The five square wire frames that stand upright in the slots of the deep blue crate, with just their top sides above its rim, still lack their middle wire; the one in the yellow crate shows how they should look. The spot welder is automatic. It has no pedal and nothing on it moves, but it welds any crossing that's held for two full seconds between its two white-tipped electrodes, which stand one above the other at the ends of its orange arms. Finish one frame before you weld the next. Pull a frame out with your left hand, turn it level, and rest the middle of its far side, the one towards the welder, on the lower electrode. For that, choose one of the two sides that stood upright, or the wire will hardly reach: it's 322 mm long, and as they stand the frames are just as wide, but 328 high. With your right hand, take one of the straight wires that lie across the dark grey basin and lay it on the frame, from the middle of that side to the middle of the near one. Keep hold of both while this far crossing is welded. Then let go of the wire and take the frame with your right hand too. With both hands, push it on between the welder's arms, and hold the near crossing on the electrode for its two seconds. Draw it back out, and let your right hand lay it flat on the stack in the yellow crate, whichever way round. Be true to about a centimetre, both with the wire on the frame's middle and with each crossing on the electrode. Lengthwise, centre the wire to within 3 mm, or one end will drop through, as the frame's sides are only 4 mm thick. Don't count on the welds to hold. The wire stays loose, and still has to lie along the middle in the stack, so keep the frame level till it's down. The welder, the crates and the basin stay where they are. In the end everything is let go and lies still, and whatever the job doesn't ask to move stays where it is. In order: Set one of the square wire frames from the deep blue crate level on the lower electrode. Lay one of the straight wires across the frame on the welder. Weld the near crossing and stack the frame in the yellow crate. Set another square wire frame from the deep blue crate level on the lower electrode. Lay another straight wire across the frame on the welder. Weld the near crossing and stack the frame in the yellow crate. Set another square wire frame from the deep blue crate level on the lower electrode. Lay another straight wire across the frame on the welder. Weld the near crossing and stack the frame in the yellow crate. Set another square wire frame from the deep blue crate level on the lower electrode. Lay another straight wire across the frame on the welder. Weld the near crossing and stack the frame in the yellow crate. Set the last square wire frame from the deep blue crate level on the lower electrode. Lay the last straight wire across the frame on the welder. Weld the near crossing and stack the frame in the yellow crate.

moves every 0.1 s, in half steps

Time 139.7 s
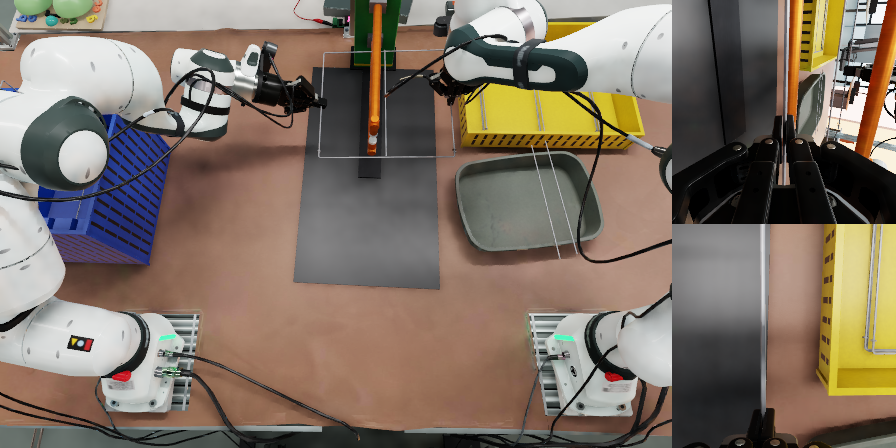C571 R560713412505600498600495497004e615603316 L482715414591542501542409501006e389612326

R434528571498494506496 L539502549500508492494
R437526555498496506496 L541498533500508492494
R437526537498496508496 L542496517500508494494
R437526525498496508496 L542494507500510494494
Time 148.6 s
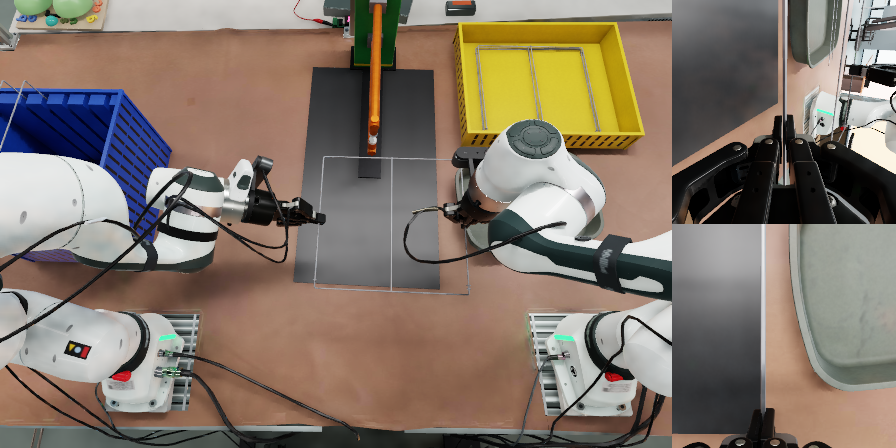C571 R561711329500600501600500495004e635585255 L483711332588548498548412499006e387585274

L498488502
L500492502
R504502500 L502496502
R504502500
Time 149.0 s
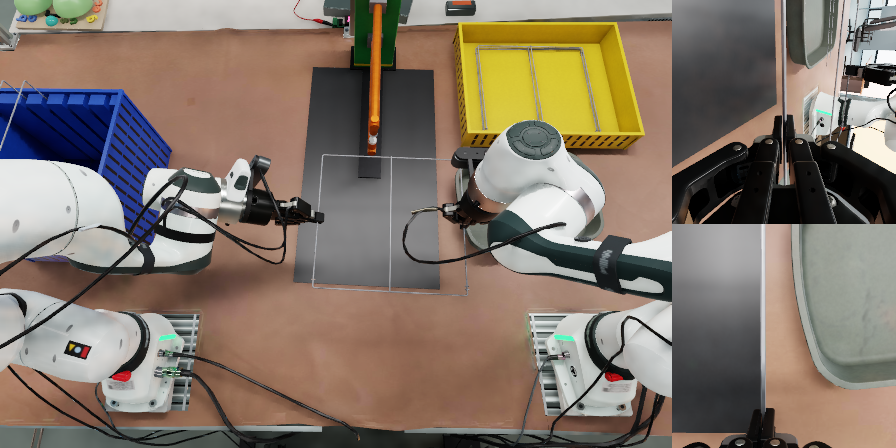C571 R560711328500600501600500495004e635585255 L482710332588548499548412497006e387584272

R504502500
R504502500
R504502500
R504502502
R504502502
R504500502
hold
L500504502
R502500502 L500504502500500500539
L500504502500500500539
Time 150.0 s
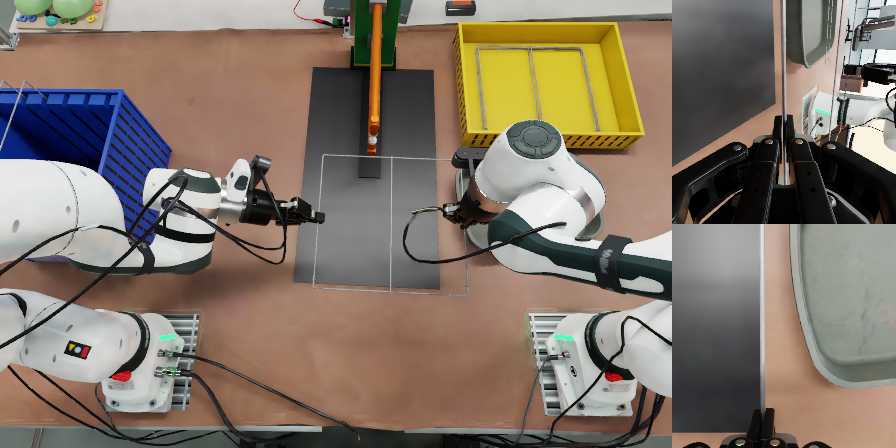C571 R561711328500600500600500494004e635585255 L482710332588547499547412497011e387584272

L500504502500500500539
R494498504 L500504500498500500529
R496496508502496500496 L494500498498500500517
R504496512502494500496 L486494498498500500505
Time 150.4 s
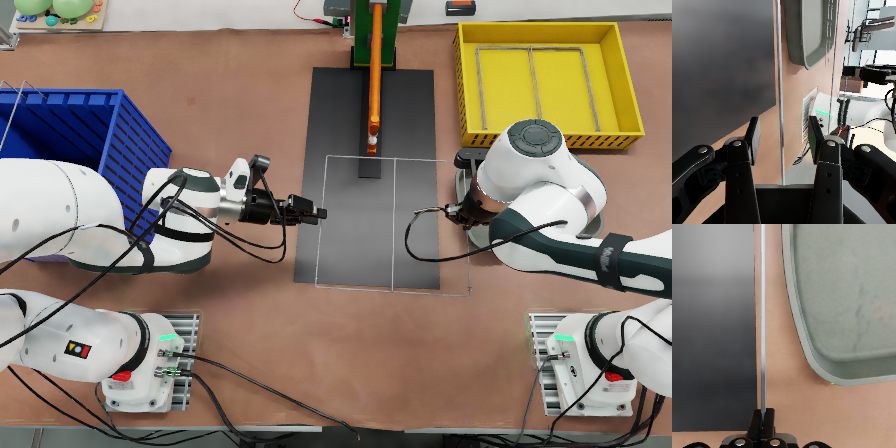C571 R562712328501600499600499494004e635585256 L482710333588547499547412497044e386584272

R526494521502490500496 L464480497
R547492531504488500496 L442464497
R581492544504484500496 L410434496496504514500
R607488550504480502496 L386406496491504526500
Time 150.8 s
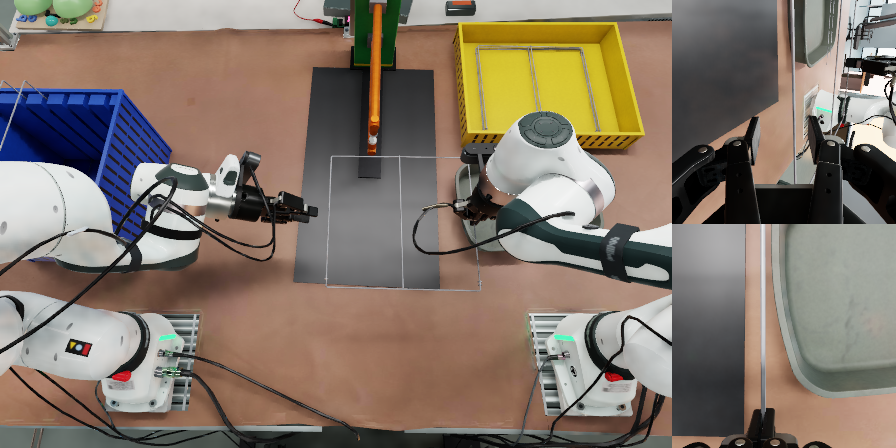C571 R568712332501600498600499498004e637585256 L475708334587549497549413498044e384584266

R633484559506478502496 L368372495485504544500
R647480563506476502496 L358350493485504558500
R655480565506474502496 L352340491483504568500
R657480563506474502496 L346340495482502576500
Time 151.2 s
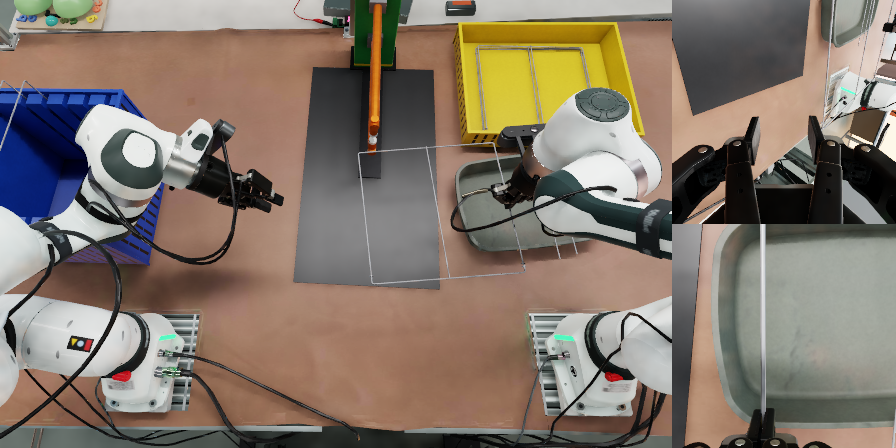C571 R589711342500600499600500509004e641585252 L456690333570570485571429501044e378587242

R654484571506476502496 L344342505482502578500
R650488579506480500496 L348346517482502578500
R644494597506486500496 L347360527484502574500
R638498613504490500496 L347372537484502572500
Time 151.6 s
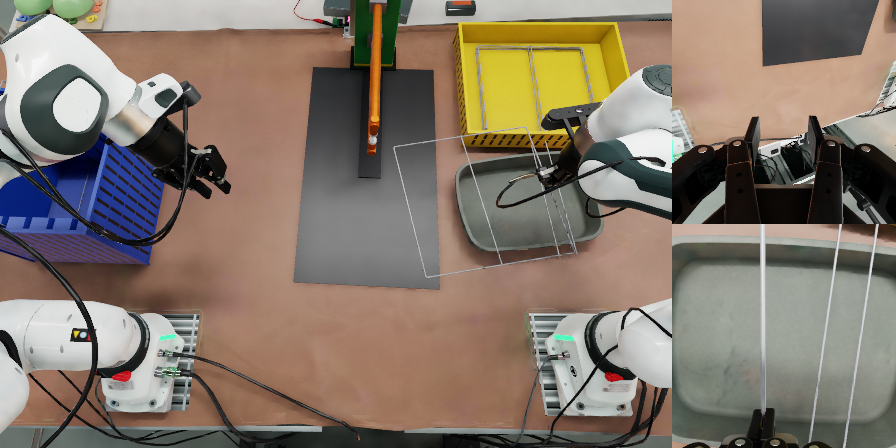C571 R612710352498600500599502517004e644586252 L433668331538589476592462502044e380591231

R631502635504496498496 L339386546489502568500
R627510651 L335398554491502566500
R623520661 L327416564495502560500
R620528667498500494496 L322428570499500556500
